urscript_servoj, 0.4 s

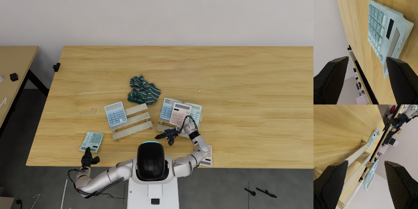R joints -37 -51 36 6 -83 -71 -29, 223 -20 129, -14 91 -40, -42 31 85, 46. L joints 62 77 3 13 20 -17 37, 149 421 80, 90 16 -41, -42 6 -91, 46. Camera -166 -20 1192, 51 0 -86, 0 -100 0
servoj([-0.6429, -0.8873, 0.6366, 0.0998, -1.4504, -1.2336, -0.5054]) # right
rq_move(116) # right
servoj([1.0890, 1.3478, 0.0566, 0.2293, 0.3575, -0.3021, 0.6461]) # left
rq_move(116) # left

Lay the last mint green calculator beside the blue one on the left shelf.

servoj([-0.6245, -0.9354, 0.6028, 0.0555, -1.3967, -1.2542, -0.5301]) # right
servoj([1.0887, 1.3641, 0.0414, 0.3352, 0.3678, -0.3809, 0.6543]) # left
